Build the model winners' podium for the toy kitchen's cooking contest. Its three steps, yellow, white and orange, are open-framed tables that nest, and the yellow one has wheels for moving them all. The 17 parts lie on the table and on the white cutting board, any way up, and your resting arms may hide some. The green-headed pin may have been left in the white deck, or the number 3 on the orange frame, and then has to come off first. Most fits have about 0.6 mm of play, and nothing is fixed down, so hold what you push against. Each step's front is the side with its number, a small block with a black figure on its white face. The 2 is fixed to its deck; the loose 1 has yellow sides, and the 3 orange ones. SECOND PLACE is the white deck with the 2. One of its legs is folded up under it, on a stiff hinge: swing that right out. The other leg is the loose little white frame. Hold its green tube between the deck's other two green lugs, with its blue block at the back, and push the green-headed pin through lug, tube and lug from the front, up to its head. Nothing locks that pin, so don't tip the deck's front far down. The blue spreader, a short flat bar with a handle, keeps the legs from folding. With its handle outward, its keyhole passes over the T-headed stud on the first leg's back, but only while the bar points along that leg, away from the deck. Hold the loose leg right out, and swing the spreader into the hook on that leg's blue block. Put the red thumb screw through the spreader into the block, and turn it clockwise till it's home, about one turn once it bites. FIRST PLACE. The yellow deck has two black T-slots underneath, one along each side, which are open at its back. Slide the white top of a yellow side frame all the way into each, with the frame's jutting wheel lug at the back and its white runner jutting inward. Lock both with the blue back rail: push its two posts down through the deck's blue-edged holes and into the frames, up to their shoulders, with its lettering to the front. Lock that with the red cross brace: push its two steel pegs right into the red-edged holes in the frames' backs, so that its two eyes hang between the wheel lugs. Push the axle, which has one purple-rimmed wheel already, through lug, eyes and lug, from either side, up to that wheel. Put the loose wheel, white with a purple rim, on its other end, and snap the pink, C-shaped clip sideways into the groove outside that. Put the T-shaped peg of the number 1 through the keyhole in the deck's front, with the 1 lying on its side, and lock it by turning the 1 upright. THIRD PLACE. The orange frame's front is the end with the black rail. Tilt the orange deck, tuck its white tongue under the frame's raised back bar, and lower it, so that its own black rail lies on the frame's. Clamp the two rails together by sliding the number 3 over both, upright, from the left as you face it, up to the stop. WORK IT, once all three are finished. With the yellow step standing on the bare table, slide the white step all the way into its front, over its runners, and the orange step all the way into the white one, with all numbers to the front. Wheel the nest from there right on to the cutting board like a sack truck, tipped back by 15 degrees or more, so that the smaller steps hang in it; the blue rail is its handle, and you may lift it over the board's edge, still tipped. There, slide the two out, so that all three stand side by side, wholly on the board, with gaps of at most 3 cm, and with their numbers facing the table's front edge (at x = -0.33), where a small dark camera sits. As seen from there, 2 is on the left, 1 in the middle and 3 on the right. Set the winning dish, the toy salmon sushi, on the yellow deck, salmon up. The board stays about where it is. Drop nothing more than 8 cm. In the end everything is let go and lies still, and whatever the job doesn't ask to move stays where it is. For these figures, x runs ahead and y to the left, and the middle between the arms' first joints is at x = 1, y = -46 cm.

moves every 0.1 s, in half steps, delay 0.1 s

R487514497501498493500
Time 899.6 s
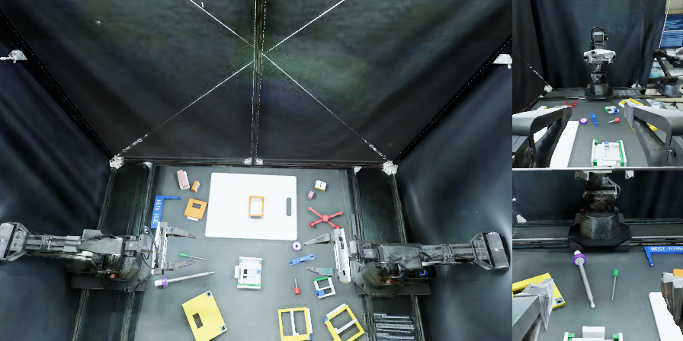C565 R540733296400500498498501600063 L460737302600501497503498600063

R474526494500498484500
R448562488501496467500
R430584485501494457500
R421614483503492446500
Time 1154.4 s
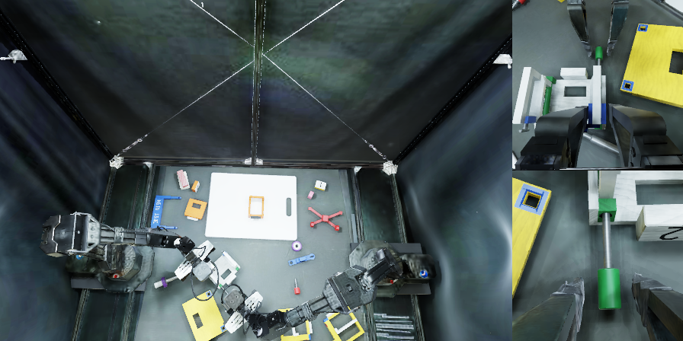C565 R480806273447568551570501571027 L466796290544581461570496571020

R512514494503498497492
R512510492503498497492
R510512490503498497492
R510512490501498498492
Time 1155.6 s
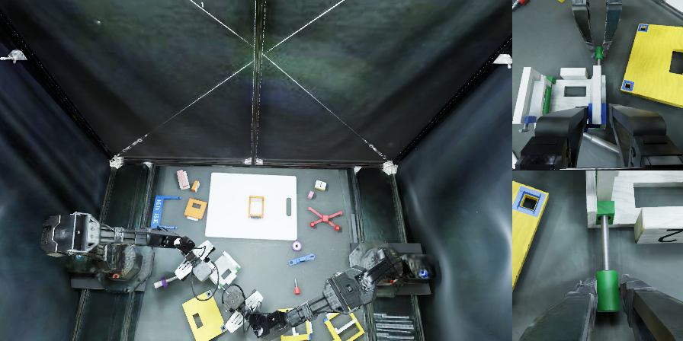C565 R480806274447568551570501571013 L466796290544581461570496571020

R512510489
R512512492
R508508496
R506504499501502498500
R507504498
R505506497
R507504495
R507504495
R505504494
R507504495
R505504497
R505504497
R505506494
R505504494
R505504497
R505504494
R505504494
R507504495
R505504494
R507504495
R505504497
R509512489500498497500
R514520483
R503514493497500497500
R492506504498502499500
R491510508
R491508508
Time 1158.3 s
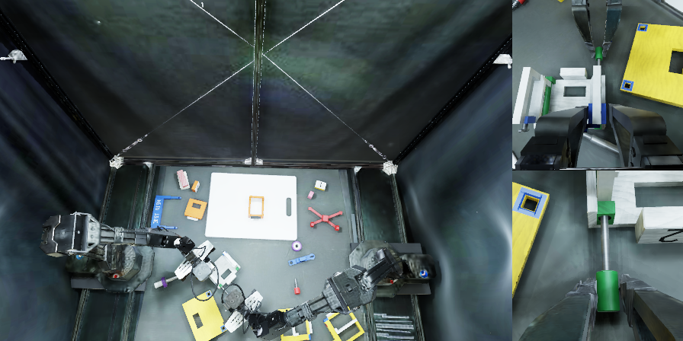C565 R480806274447568551570501571013 L466796290544581461570496571020

R491508508
R490506510
R490506510
R488506511
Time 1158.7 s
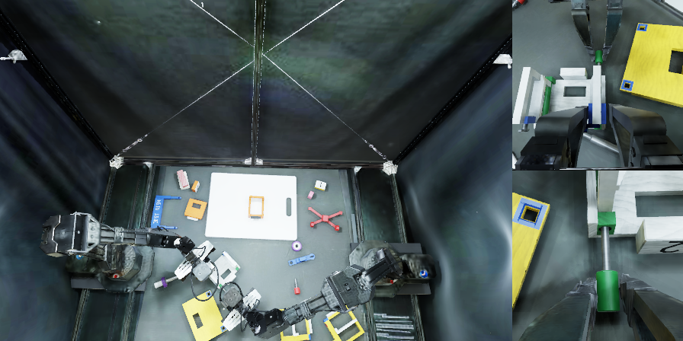C565 R478806275448568551571501571013 L466796290544581461570496571020

R488508511
R487504513
R486506514
R486506514
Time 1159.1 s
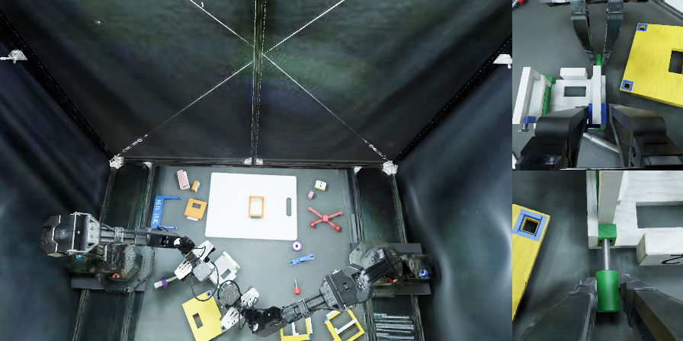C565 R477806277448568551571501571013 L466796290544581461570496571020

R487506513
R489504514
R488504511
R488506511
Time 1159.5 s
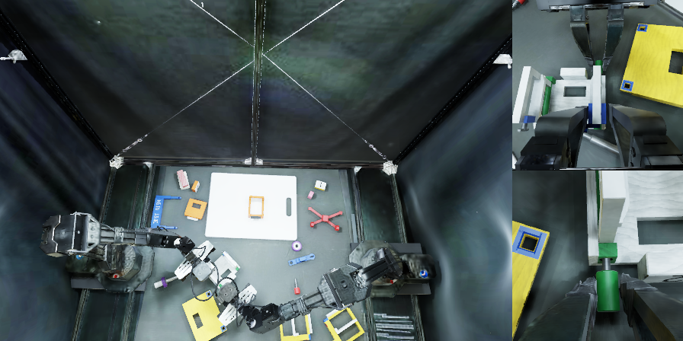C565 R475806279448568551570501571013 L466796290544581461570496571020

R490506510
R491504508
R493504505
R496504505
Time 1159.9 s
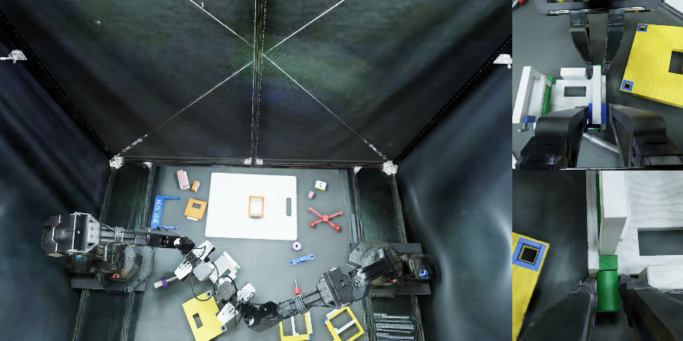C565 R474806280448568551570501571013 L466796290544581461570496571020

R496504505
R496504505
R496502505
R498500506502500501500
R499500504
R499500504
R498500506
R498500506
R499500504
R498500506
R498500506
R499500504
R498500506
R499502504
R498500506
R499502504
R498500506
R499500507
R499500504
R499500507
R502502504500500500518 L497500495
R506504499500500500518 L492502491500502500490
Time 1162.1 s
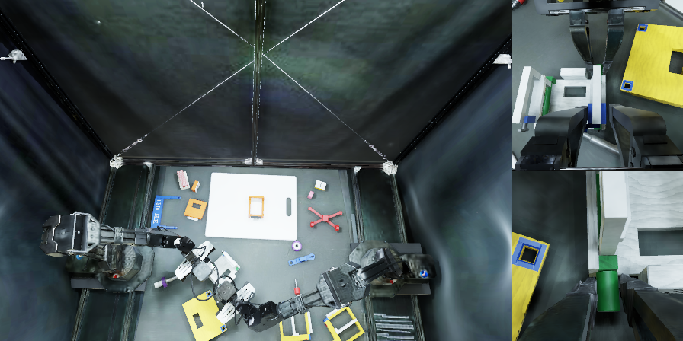C565 R474806280448568551570501571013 L466796290544581461570496571020

R503502490498500499512 L492502491
R503494477497500500500 L489502491
R508492478 L489502491
R512486479 L489500491
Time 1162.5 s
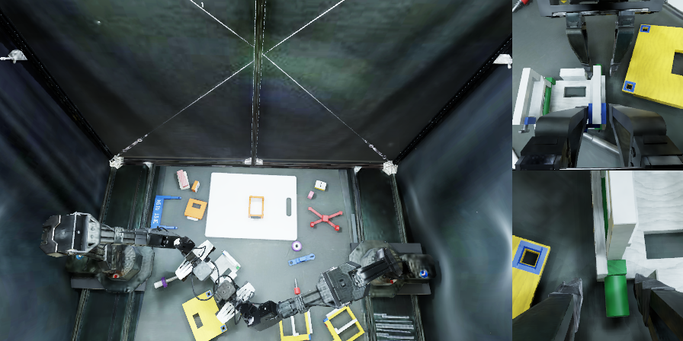C565 R473806280447568551570502571030 L466795291545581462569495572020

R526476467 L489500491
R539468455 L489502491
R560452438 L489502491
R576444428 L491504492
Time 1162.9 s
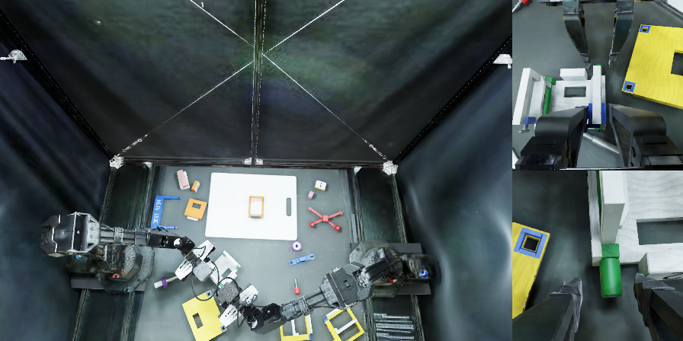C565 R476804278447568551571502571030 L466795290545581462569495572020

R586438426 L491502492499504502514
R590438427 L491502492499504502508
R570454446 L491502492500504503506
R549472462 L489504494
